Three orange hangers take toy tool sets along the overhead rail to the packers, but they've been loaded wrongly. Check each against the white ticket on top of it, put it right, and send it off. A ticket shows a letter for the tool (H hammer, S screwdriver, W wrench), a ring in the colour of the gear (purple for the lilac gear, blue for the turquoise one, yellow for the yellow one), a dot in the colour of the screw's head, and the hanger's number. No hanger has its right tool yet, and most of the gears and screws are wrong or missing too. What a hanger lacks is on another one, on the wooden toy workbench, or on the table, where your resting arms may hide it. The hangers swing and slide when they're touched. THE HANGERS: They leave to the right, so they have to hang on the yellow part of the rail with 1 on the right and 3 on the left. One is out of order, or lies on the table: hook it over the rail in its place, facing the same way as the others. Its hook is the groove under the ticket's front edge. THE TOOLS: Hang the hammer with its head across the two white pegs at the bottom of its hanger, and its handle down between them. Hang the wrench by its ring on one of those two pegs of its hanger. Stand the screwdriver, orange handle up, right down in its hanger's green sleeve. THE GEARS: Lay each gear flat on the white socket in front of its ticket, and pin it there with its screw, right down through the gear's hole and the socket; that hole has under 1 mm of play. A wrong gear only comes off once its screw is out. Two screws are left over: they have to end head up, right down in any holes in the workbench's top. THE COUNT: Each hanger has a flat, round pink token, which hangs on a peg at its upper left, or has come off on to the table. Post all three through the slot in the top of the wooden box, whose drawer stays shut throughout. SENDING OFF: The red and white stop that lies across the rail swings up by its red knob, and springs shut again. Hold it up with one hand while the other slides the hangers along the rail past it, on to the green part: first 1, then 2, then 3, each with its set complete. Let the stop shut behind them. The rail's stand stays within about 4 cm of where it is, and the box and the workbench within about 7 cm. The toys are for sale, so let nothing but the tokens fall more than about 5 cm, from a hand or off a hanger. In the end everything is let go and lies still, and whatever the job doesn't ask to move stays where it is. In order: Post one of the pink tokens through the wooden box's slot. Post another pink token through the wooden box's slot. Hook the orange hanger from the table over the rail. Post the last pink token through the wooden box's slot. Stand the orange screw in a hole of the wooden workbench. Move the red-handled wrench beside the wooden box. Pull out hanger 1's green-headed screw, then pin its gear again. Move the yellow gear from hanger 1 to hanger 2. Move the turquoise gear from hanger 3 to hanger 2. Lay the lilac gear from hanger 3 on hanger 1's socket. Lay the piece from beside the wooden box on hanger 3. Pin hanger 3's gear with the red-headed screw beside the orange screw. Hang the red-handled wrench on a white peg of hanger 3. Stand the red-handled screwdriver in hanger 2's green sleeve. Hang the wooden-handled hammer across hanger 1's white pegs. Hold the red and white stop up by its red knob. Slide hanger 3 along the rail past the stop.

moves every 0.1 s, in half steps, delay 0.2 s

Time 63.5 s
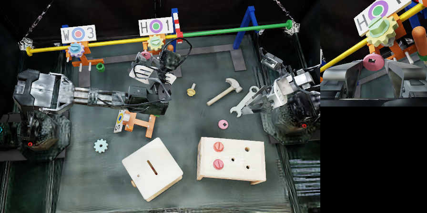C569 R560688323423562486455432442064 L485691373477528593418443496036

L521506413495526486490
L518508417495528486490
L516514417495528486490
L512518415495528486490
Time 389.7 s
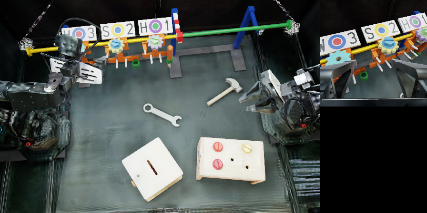C569 R560689326424564487563567460037 L452675361532547582406503534061

L567520467508534499500
L560518470508532499500
L565516467506532496500
L571520463508534497500
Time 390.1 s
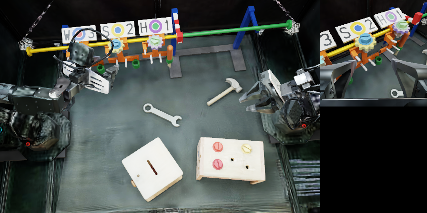C569 R560689326424564487563567460037 L462678357547544577414503551061

L565518467506530496500
L565518465506532498500
L569518461508534499500
L563516467506530498500
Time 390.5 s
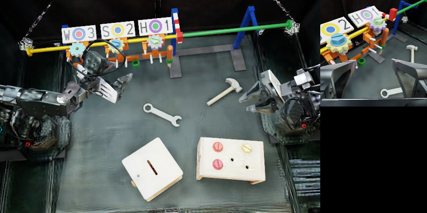C569 R560688326424564487563567460037 L473681352561540568425503566061

L563516467506532498500
L567516465504534498500
L556512472504528498500
L557512466504530500500
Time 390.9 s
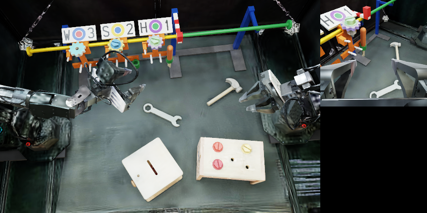C569 R560688326424563487563567460037 L484685345574538555440501580061

L565510463504534500500
L554506470502528498500
L557502466502532498500
L563500461502536498500
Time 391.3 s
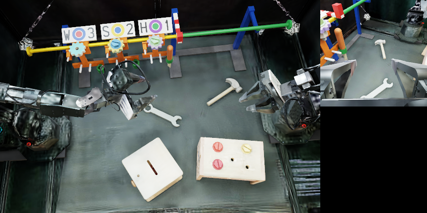C569 R560688326424563487563567460037 L494689339583539541456499590061

L553498466500528498500
L553502466500530500500
L561504460500536500500
L550502470500528498500
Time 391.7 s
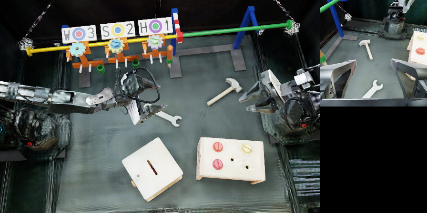C569 R560688326424563487563567460037 L502692333588540525474499596061

L553502468498528498500
L559504460498534498500
L551500468498528498500
L552496470498530494500
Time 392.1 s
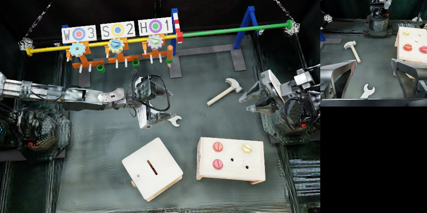C569 R560688326424563487563567460037 L511696326591542506494500600061

L563498461498536494500
L550494470494526494500
L551492468496528494500
L559490460499536492500
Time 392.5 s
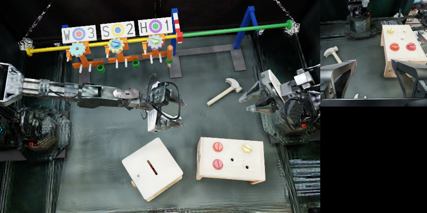C569 R560688326424563487563567460037 L519700320590542488513501599061

L564496455499544490500
L562496454499546490500
L557500456501546490500
L549500460503542490500
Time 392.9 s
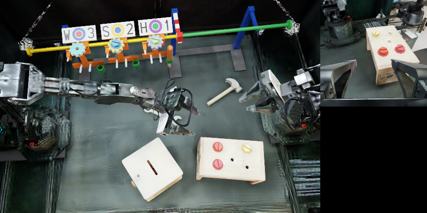C569 R560688326424563487563567460037 L529703312585540466537502593061

L536494475503528492500
L528494480501518492500
L525492486501510492500
L523494486500508494500
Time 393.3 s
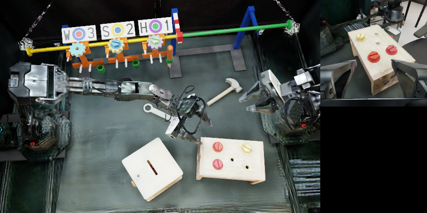C569 R560688326424563487563567460037 L535708306577540450554501584061

L523488488498506494500
L519484487499506492500
L517482485499506492500
L517480483499504492500
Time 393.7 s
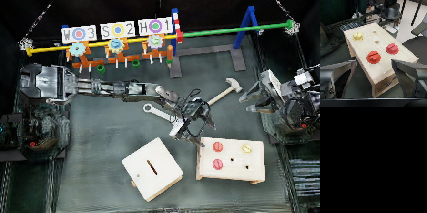C569 R560688326424563487563567460037 L538712305575540447558501582061

L517480485498504494500
L517478485499504492500
L511476483498504494500
L507472484498504494500
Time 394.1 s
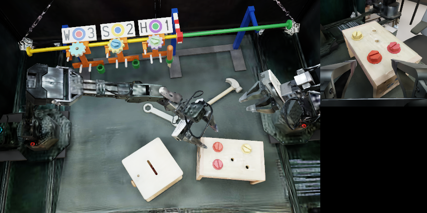C569 R560688326424563487563567460037 L539714304574540446559500581061

L507470484499502492500
L507466488499502492500
L507468488498502494500
L507470488498502494500
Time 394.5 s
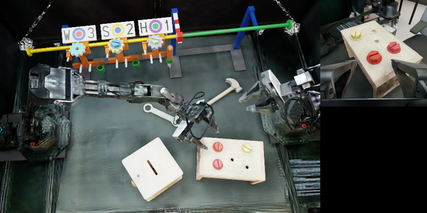C569 R560688326424563487563567460037 L540714304573540445560500580061

L507468490498500494500
L507470490498500494500
L507468488498500494500
L507468488498500494500
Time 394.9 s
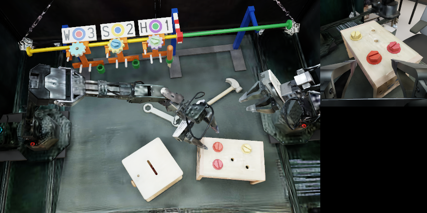C569 R560688326424563487563567460037 L540715304573541445560500580061

L507466488499502492500
L507466488497500492500
L507468490496500494500
L505472488
L505470490498500494500
L505470488498502494500
L505470490498502494500
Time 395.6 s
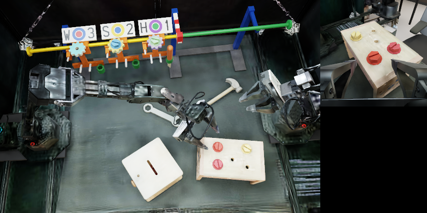C569 R560688326424563487563567460037 L540714304573540445560500580061

L505470490498500494500
L505470488498500494500
L507468490498500494500
L505468490498500494500
L507468490498500494500
L505468490498500494500
L505468488498502494500
L505468488496502494500
L507468488496500494500
L507466488496500494500
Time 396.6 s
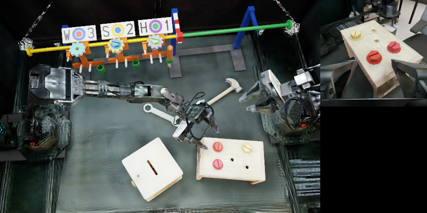C569 R560688326424563487563567460037 L540714304573541445560500580061

L507470488498500494500
L511468487497504492474
L515470483495508490474
L519472481495512488485
L521472484495514486500
L517470487497510488500
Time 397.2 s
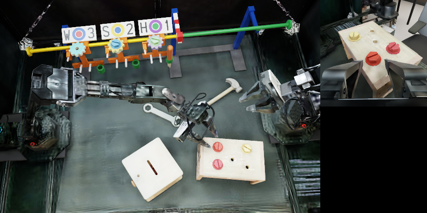C569 R560688326424563487563567460037 L541715302571539442563500577036

L512466495497504490500
L510464501499500492500
L508466501499500492500
L510466501499498492500
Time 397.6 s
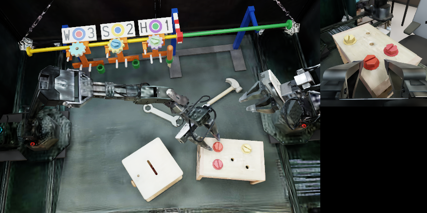C569 R560688326424563487563567460037 L542716300569537438567500574036

L508468501496498494500
L508466501499498492500
L508466501499500492500
L506468500498500494500
L508468501498498494500
L508466501499498492500
L508466501497498492500
L508466501496498494500
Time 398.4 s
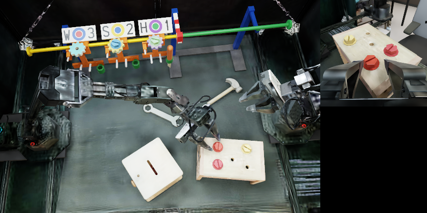C569 R560688326424563487563567460037 L542716300569537438567499574036

L506470500498500494500
L506470500498500494500
L508470503498498494500
L508468503498498494500
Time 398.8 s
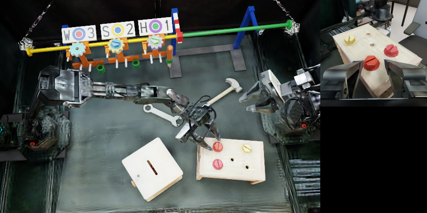C569 R560688326424563487563567460037 L542716300569537438567499574036

L508466501499498492500
L508466501499498492500
L506466500496498494500
L506468500498500494500
L506466500496500494500
L506468500498500494500
L508464503497498492500
L508466503497498492500
L508468503498498494500
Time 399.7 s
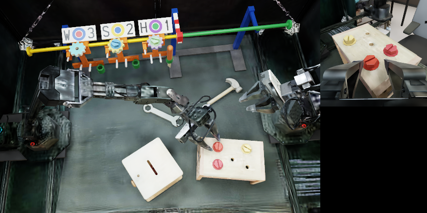C569 R560688326424563487563567460037 L542716300569537438567499574036

L508468503498498494500
L506470502498498494500
L508468507498498494500
L509466511498498494500
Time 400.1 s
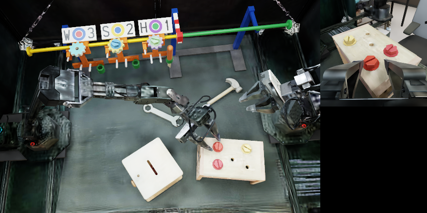C569 R560688326424563487563567460037 L542716300569537438567499574036

L509468511498498494500
L509466509496498494500
L508468505496498494500
L508466505496498494500
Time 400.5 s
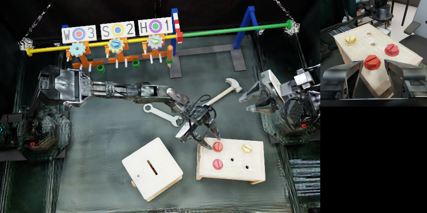C569 R560688326424563487563567460037 L542716301569537438567499574036

L508466503498498494500
L508466505498498494500
L508466503498498494500
L508466503496498494500
L508464503497498492500
L510464503497498492500
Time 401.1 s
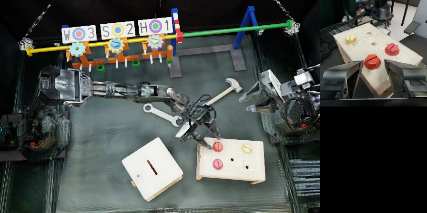C569 R560688326424563487563567460037 L542716301569537438567499574036

L508468501498498494500
L508468503498498494500
L508466503499500492500
L508466503499500492500
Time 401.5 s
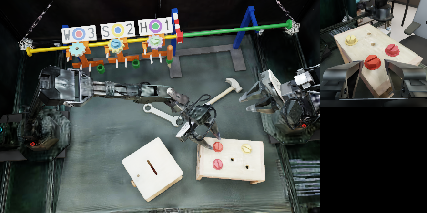C569 R560688326424563487563567460037 L542716301569537438567499574036

L508466503498498494500
L508466505498498494500
L508466503499498492500
L508464503497498492500
L508466503496498494500
L508466503498498494500
L508468503498498494500
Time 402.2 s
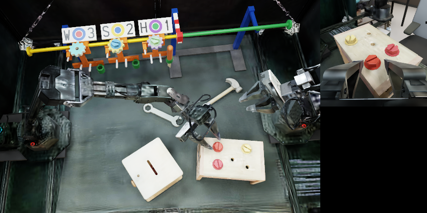C569 R560688326424563487563567460037 L542715301569537438567500574036

L508466505499498492500
L508466503499498492500
L508466503498498494500
L508466501498498494500
L514466499497498492500
L519470493497498492500
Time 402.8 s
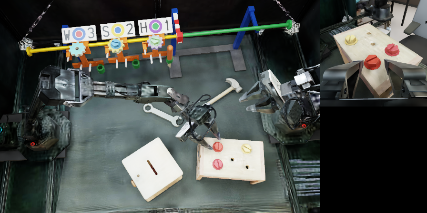C569 R560688326424563487563567460037 L542716301569537438567499574036

L519470489497498492500
L519470487499498492500
L521468484499498492500
L520470477496500494500
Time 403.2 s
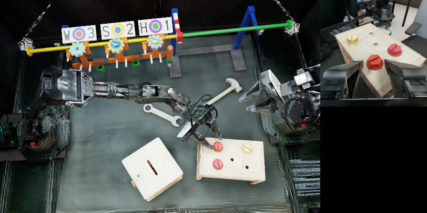C569 R560688326424563487563567460037 L544716302570537439566500575036

L516470479496500494500
L511466485496500494500
L509466489497500492500
L507464490496500494500
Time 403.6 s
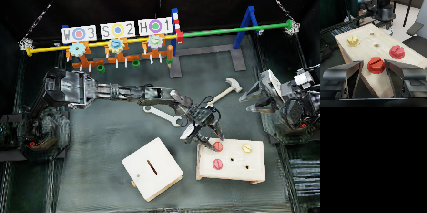C569 R560688326424563487563567460037 L546717300570536439566500575036

L507466490498500494500
L507464488499502492500
L507464490499500492500
L507464490499500492500
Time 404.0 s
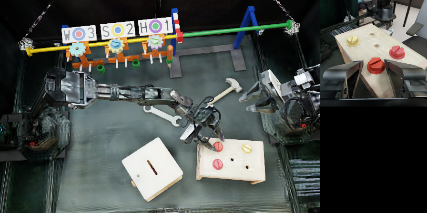C569 R560688326424563487563567460037 L546717300570536439566500575036

L507466490498500494500
L507464490499500492500
L507464490499500492500
L507464490498502494500
L507464490498502494500
L507464490499500492500
L507464490497500492500
L505466490496500494500
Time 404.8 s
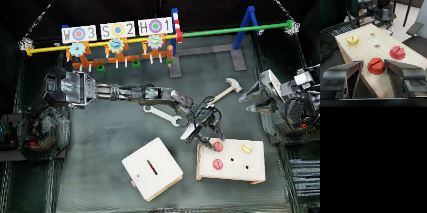C569 R560688326424563487563567460037 L546717300570537439566500575036

L503468488498502494500
L505468490498500494500
L505466490498500494500
L505468488498500494500
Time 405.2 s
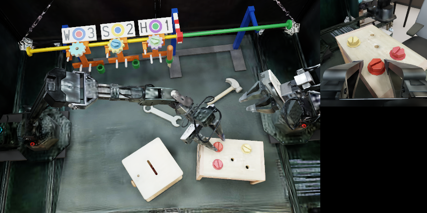C569 R560688326424563487563567460037 L546717300570536439566500575036

L505468490498500494500
L505468490498500494500
L505466490496500494500
L503468490498502494500
L505468490498500494500
L505470490496500494500
L503468484497500492500
L502470476498502494500
L502474476
L502472480498500494500
L501470484496500494500
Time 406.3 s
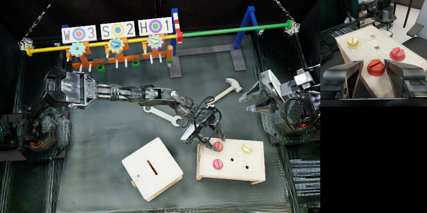C569 R560688326424563487563567460037 L546717299570536439566499575036

L501472486498500494500
L501470490
L501468490498502494500
L499468488498502494500
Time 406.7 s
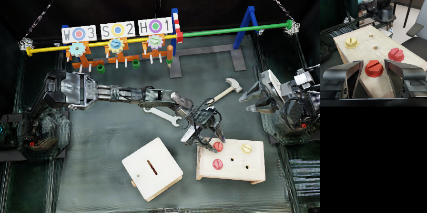C569 R560688326424563487563567460037 L546717299571536439565499576036

L501468490498500494500
L503466490498500494500
L501468490498500494500
L501466490498502494500
L501468490498502494500
L501466488498502494500
L503464488496500494500
L503466490496500494500
L503464488496500494500
L501466490498502494500
L501468488498502494500
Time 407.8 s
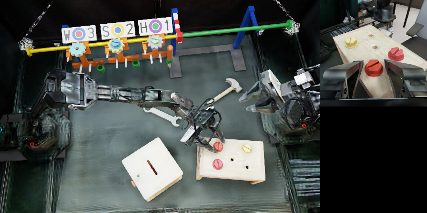C569 R560688326424563487563567460037 L546717299571536439565500576036

L501468488498502494500
L503468490498500494500
L505466492498500494500
L503468490496500494500
L503466490498500494500
L503466492498500494500
L503468490498500494500
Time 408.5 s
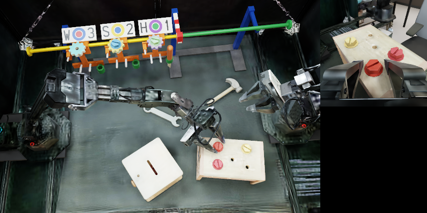C569 R560688326424563487563567460037 L546717298571536439566500576036

L503468490496500494500
L501468488496500494500
L503468488498500494500
L501466488498502494463
L501468490498502494463
L503466490498500494475
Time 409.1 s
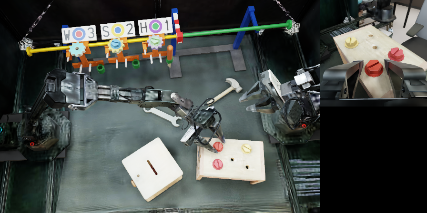C569 R560688326424563487563567460037 L546717299571536439565499576025

L503466490498500494475
L503466488498500494475
L503464490498502494490
L501466490498502494490
L503466488498502494490
L503466490498500494490
L503466490498500494490
L503466490498500494490
L503466490498502494490
L503466490498502494490
L503466490498500494490
L503466490498500494490
L503466492498500494490
L503466490498502494490
L503468488498502494490
L503466492498500494490
L503466490498500494490
L503466492498500494490
L501466490498500494490
L503468490498500494490
L503470490498502494490
L501466488498502494490
L503466490498500494490
L503466490498500494490
L503468490498500494490
L501466488498502494490
L501466488498502494490
L503454490498500494490
L503442492498500494490
L503428490498500494490
L503412488499502492490
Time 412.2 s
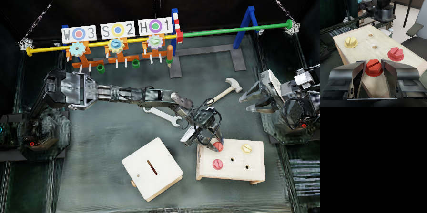C569 R560688326424563487563567460037 L546717299570537439565501576025

L505392490499502488490
L505384490499502486490
L505404490499500486490
L503422492499500488490
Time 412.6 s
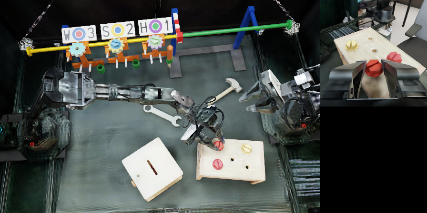C569 R560688326424563487563567460037 L546711298570538439566502576025

L501438490499500490490
L503436490499502488490
L503436490497500488490
L503438488497500488490
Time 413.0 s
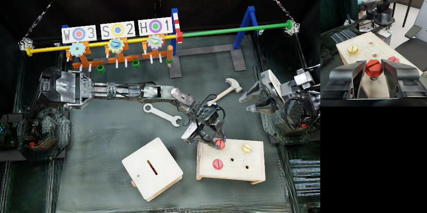C569 R560688326424563487563567460037 L546709299570538439565501576025

L503438488497500488490
L501438488499502488490
L501438490499502488490
L503438490499500488490
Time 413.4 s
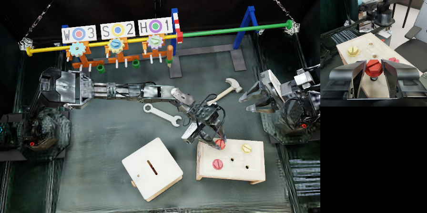C569 R560688326424563487563567460037 L546709299570537439565501576025

L503440490499500490490
L503438488499500488490
L503438490499500488490
L503438490497500488490
L501438488497502488490
L501438486499502488490
L501440490499502488490
